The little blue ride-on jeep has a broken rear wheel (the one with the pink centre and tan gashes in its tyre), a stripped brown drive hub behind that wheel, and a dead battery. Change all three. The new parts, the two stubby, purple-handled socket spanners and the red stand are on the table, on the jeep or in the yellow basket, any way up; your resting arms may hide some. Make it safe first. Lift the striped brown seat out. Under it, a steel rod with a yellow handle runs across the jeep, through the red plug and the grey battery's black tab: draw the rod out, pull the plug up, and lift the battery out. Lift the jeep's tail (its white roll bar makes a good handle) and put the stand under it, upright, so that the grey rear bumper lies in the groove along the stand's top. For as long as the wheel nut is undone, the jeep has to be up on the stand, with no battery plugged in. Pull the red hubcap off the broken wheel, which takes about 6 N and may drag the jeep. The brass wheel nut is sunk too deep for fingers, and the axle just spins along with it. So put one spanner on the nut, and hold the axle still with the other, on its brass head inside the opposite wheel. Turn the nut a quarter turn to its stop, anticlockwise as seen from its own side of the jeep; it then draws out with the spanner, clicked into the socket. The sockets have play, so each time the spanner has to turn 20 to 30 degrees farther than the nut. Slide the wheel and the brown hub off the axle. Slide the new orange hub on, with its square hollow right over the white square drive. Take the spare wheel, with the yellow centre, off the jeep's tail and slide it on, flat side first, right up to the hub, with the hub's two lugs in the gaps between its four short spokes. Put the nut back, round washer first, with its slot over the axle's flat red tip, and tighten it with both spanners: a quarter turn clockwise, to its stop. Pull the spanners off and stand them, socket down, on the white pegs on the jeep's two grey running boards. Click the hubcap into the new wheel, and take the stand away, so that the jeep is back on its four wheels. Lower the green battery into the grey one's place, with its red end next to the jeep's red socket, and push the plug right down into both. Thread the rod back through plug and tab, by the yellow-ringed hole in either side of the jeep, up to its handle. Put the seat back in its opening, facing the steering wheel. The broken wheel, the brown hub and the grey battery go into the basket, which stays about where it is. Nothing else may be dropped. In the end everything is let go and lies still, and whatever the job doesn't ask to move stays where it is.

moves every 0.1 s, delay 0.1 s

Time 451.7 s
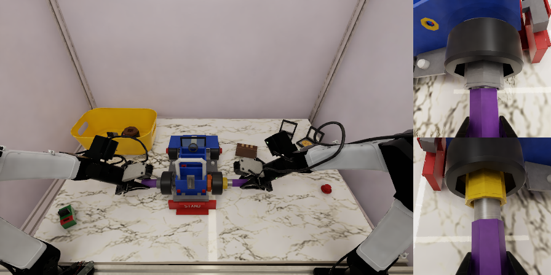C540 R531646365430570511499483599029 L449646363570568523504529404028

R494498501
R494498501
R494498501
R495498501
R495497501
R495497501
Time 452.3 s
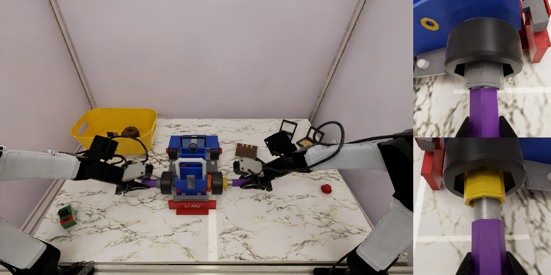C540 R531646365430571511499483599029 L449646363570568523504529404028

R495497500
R495497500
R495497500
R495497500
R495497500
R495497500
R499498500
R501498500
R503498500
R505498499503498502490
R507498499506498502490 L500499500499501501490
R507498499511498502490 L501498500496501502490
R507498499515498502490 L501497500492502503490
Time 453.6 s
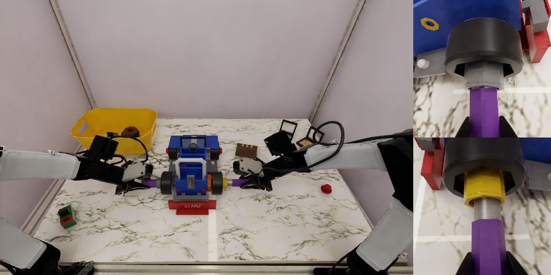C540 R531647365430570512499482598029 L449646362570568523504528404028

R507497499519498502490 L501497500488502503490
R507497499521498501490 L501497500485503502490
R507497499521499500490 L501498499482502501490
R507497499520499499490 L501498499480502499490
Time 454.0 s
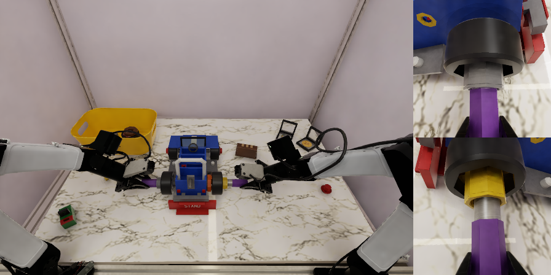C540 R531646365428566522499468595029 L449645363567573512502515401028

R507497500518500499490 L501498499480501498490
R507498499516500499490 L501498499479501498490
R507498499513500499490 L501498498480501498490
R507498499511500499490 L501498499480501498490
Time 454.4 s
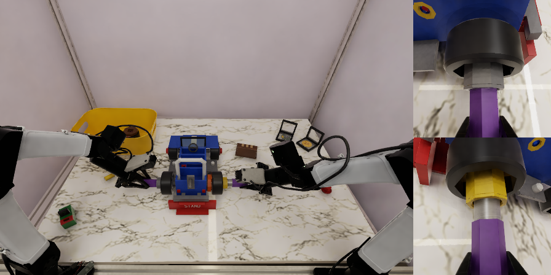C540 R531646366428562530499456590029 L449645363567574497502494400028

R508498499508500498490 L501497499481500498490
R508498500506500499490 L501497499482500498490
R508498499505500499490 L501497499485500498490
R509499499505500499490 L501497499488500498490
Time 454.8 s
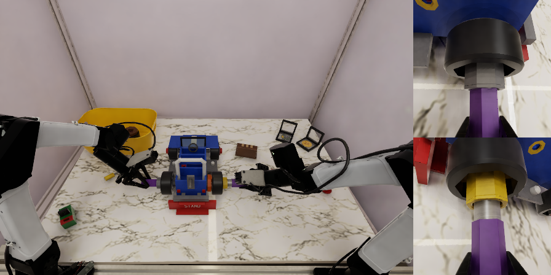C540 R530646366428562531498454589029 L449645362567572484502476403028

R509499499505500499490 L501498499491500497490
R509499499505500499490 L501498499493500497490
R510499499504500499490 L501498499495500497490
R510499499504501499490 L501497500497500498490
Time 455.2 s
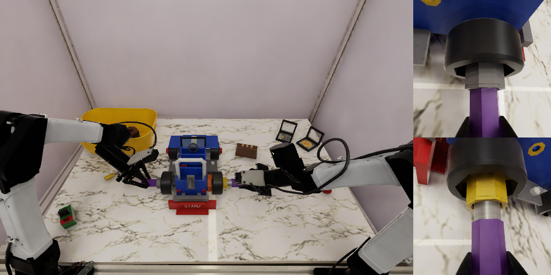C540 R530646366427561531498453588029 L449645362568571479502470404028

R510499499504501499490 L501497500498500498490
R510499499504501499490 L501497500498500498490
R510499499504501499490 L501498500498500498490
R510499499504501499490 L501497500498500498490
R509499499503501499490 L501497501498500498490
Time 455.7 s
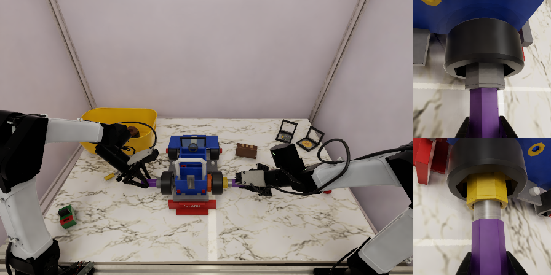C540 R531646365427561532498451587029 L449645362568571479502470404028

R507500500 L501497501498500498490
R505502501 L501498501
R504502501 L501498501
R504502501 L501497501
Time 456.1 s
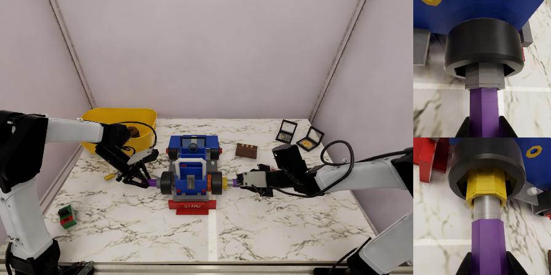C540 R531645365427560533498450586029 L449645362568571479502470405028

R504503501 L501497501
R504503500 L501498501
R504502500 L501498501
R504502500 L501498501
R504503500 L501498501
R504503500 L501498501
R504503500 L501498501
R504502500 L501498500
R504502500 L501498500
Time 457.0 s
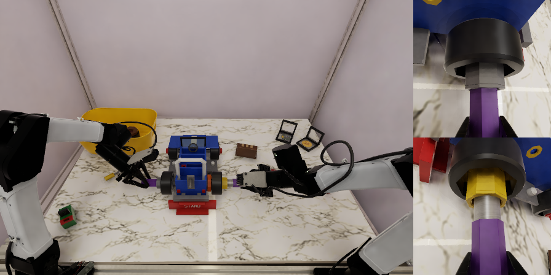C540 R531645365427560533498449586029 L449645362568570478502469405028

R503502500 L501497500
R503502500 L501497501
R503502500 L501497501
R503502500 L501498501
R503502500 L501497501
R503502500 L501497501
R503502500 L501498501
R503502500 L501497501
R502502500 L501497501
R501502500 L501497501
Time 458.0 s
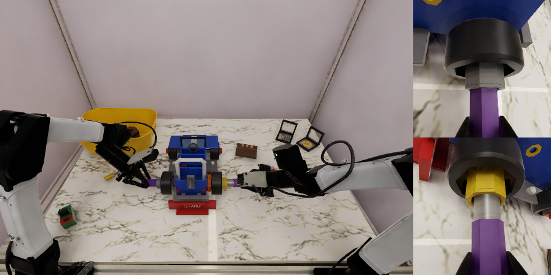C540 R532645365428560534498449586029 L449645362568570478501469405028

R501502499 L501497501
R501502499 L501497501
R501502499 L501498501
R501502499 L501498501
R501502499 L501498501
R500502499 L501498501
R500502499 L501498501
R500502499 L501498501
R500502499 L501498501
R500502499 L501498501
R500502499 L501498501
L501498501
R499501501500501499490 L501498501
R498501501 L501498501
R498501502 L501498500
R497501503 L501498500
R497500503
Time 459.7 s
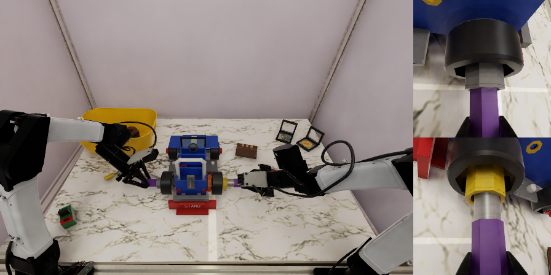C540 R532645365428561534498449586029 L449645362568570478501468405028

R495500502 L501498500
R494500502
R493500502
R492499502
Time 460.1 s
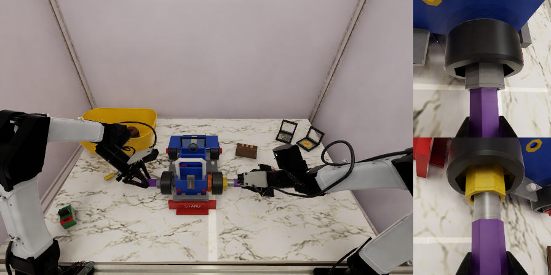C540 R532645365429561535498449586029 L449645362568570478501468405028

R492499502
R491499502
R491499503
R492498503
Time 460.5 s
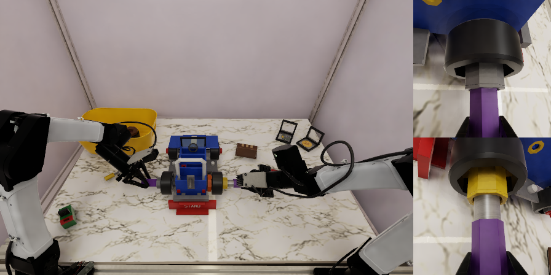C540 R532646365429561534497449586029 L449645362568570478501468405028

R492498504
R493498504
R493498504
R493498504
R493498504
R492498504
R493498504
R495498503
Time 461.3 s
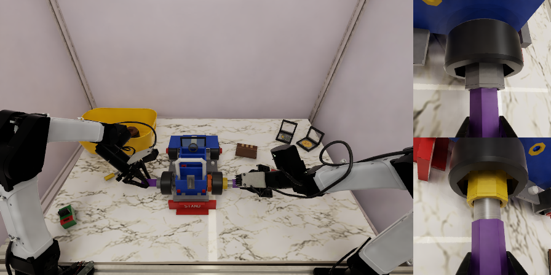C540 R531646365429561534498449586029 L449645362568570478501468405028

R497498502
R497498502
R497499502
R497498502
R497498502
R497498502
R497498502
R497498502
R497498502
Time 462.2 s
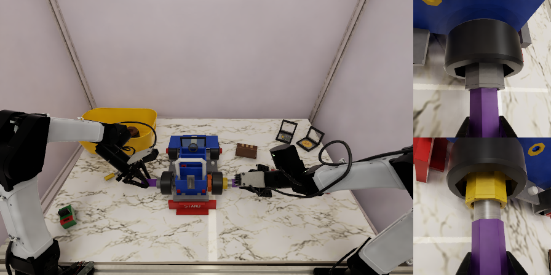C540 R531645365429561535498449586029 L449645362568570478501468405028

R498499502
R498499501
R499499501
R499499501
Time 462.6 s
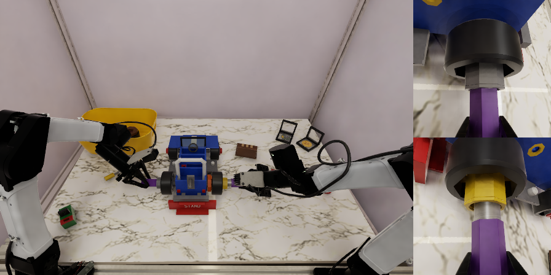C540 R530646365429562535498450586029 L449645362568570478501468405028

R499499501
R499499501
R499498501
R499498501
R499499501
R499498501
R499498501
R497499501
R495499501
R492499501
R492499501
R491499500
R488499501
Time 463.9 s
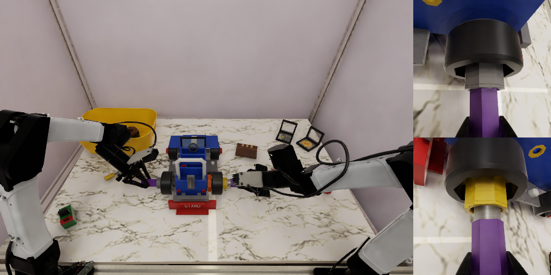C540 R529646365429562535499450587029 L449645362568570478502468405028

R487499500
R485499500
R485499500 L502500499
R485499500502498502490 L503500498
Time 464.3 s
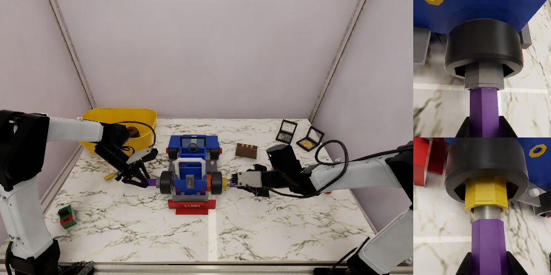C540 R529646365430562535499450587029 L448645363568570478503468405028

R486498500502498502490 L503500498
R486498500502498502490 L503500498
R486497500502498502490 L503500498
R486497500502497503490 L503500498
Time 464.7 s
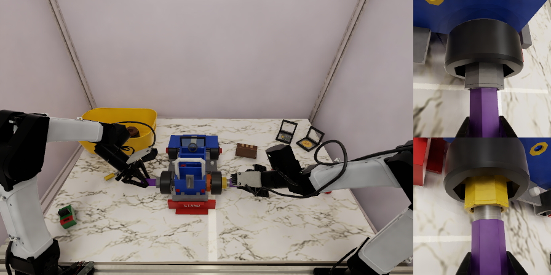C540 R529646366431563536500450587029 L448645363568570478503468405028

R486497499502497503490 L503500498
R486497499502497503490 L503500498
R486497499502497503490 L503500498
R486497499502497503490 L503500498
R486497499502497503490 L503500498
R486497499502497503490 L503500498
R486497499502497503490 L503500498
R486497499502497503490 L503500498
R486497499502497503490 L503500498
R486497499502497503490 L503500498
R486497499502497502490 L503500498
R486497499502497503490 L503500498
R486497499502497503490 L503500498
R486497499502497503490 L503500498
R486497499505498501490 L503500498
R487497499508500500490 L503500498
R488497499511500500490 L503500498
R488496499514499501490 L503500498
R489495498516498502490 L503500498
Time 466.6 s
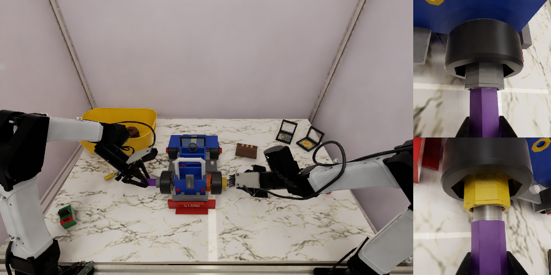C540 R528647366434563540500446584029 L448645363568570479503468405028

R491494498518497503490 L503499498
R498495498517498502490 L503500498
R500495498518497502490 L502500498
R500495497518497501490
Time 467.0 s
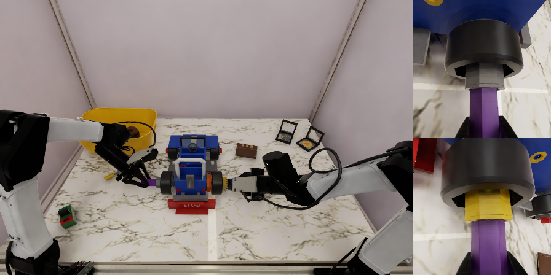C540 R526646366433556548501436577029 L448645363568570478502468405028

R500494497517497501490
R501494497516497501490
R501495497514497501490
R500495497512497501490
